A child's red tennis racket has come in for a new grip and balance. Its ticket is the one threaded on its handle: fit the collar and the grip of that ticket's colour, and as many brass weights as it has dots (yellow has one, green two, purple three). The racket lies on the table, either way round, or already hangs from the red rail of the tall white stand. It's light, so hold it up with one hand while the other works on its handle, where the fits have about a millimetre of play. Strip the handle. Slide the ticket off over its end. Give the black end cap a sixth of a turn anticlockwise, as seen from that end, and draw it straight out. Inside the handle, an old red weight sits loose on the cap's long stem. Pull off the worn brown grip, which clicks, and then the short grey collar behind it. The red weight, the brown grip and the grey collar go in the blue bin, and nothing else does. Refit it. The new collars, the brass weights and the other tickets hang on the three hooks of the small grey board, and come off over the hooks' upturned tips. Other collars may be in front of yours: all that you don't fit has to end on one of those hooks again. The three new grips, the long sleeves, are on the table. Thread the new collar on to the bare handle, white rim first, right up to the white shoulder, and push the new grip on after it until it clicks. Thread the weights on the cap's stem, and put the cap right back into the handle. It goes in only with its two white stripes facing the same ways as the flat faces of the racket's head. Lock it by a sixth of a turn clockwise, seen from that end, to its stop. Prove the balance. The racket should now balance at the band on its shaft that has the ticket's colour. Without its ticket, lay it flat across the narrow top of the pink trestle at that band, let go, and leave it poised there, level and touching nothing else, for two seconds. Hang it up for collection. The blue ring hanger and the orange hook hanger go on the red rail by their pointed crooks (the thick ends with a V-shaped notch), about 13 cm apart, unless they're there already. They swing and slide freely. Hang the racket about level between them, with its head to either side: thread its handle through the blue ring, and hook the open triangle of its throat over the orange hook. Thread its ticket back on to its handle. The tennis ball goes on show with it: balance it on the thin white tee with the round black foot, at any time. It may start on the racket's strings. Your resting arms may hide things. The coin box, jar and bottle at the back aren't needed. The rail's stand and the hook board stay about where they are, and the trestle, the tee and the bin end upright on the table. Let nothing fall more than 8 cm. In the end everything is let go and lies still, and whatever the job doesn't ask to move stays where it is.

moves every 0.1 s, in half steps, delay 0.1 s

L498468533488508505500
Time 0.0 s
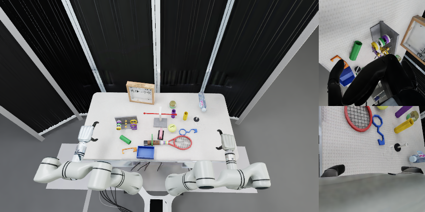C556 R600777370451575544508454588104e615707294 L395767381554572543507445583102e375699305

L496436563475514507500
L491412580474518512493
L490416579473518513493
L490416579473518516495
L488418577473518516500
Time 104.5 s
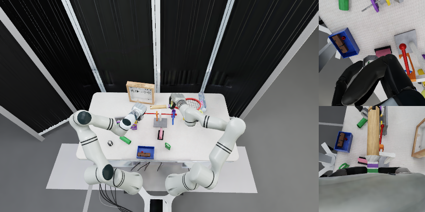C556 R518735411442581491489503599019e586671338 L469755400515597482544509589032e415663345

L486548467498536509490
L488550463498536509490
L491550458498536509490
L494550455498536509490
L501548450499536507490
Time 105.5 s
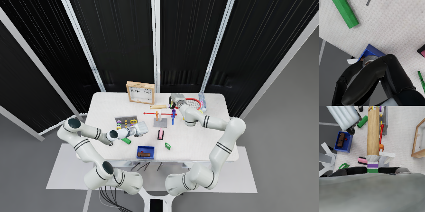C556 R518735411442581491489503599019e586671338 L467778379487597480586521546032e398680343

L510536453500530506490
L507530461499520504490
L506526468499518504490
L506526468499522504490
L503528466497520503490
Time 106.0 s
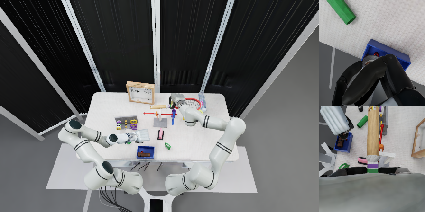C556 R518735411442581491489503599019e586671338 L469786369479596483593525527032e396685343

L503520476500514503490
L502520486500508503490e509510511
L502520494e509512511
L501516498
L501514498500502500490
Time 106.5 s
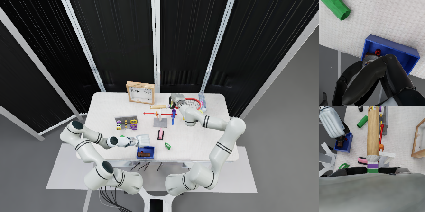C556 R518735411442581491489503599019e586671338 L469791364476596485595527519032e397689345

L501514498
L501514498
L500516497500502500490
L497510500
L500504500
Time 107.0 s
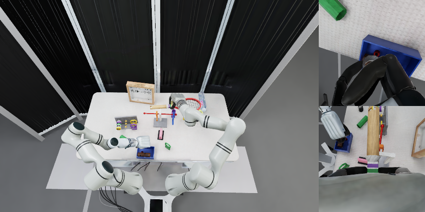C556 R518735411442581491489503599019e586671338 L469795364476596485595527517032e397693345

hold
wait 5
L500516500
L500528500
L500530497
L501522498
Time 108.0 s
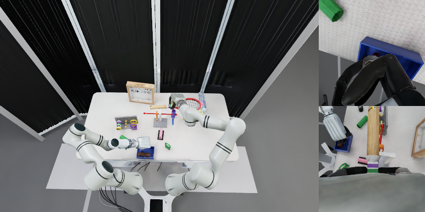C556 R518735411442581491489503599019e586671338 L470798364476596485595527517032e396696345

L500518500
L500516500
L500516497
L500516497
L500516497
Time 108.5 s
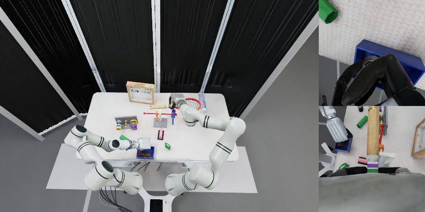C556 R518735411442581491489503599019e586671338 L470803364476596485595527517032e396701345

L500514497
L500508497499500502520
L500502497499500502520e506498505
L501498498500500500516
L501500498500500500505
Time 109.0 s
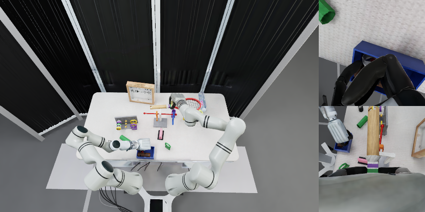C556 R518735411442581491489503599019e586671338 L470805364475596485595527517040e397703345

hold
hold
hold
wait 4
L507474495
L515448489
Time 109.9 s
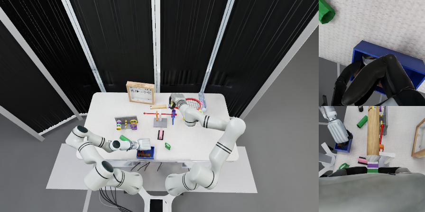C556 R518735411442581491489503599019e586671338 L470804363475596485595527517041e397702345

L499454507512506505500
L476472524522512511500
L464486532527514515500
L463490534529516515500
L463494534528516514500
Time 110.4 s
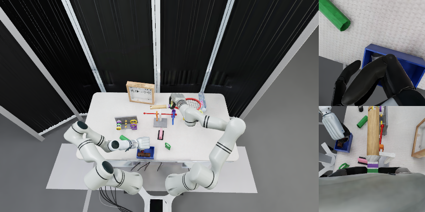C556 R518735411442581491489503599019e586671338 L467796367467594502594532513041e399694347

L461496532527516515500
L460496534528516517496
L458496535528514514500
L458496535528514514500
L457496534528514517500e492502493
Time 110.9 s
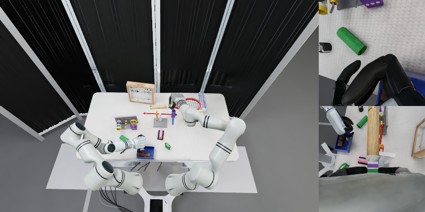C556 R518735411442581491489503599019e586671338 L458795375458585531590542508041e396694345

L458496535528514517500e494504495
L460496537529516515500
L460496534528516514495
L460496531527516515495
L476498519516508509500
